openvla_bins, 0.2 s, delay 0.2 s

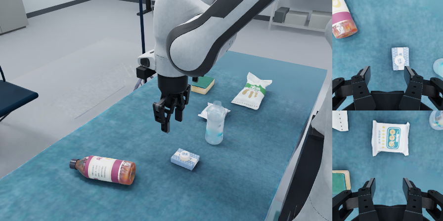R 118 -130 1032, 0 83 55, -50 48 -72, 45. L 17 30 767, 1 83 56, 58 -46 68, 55. Camera 621, 0 -83 -55

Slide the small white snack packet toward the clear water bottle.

done
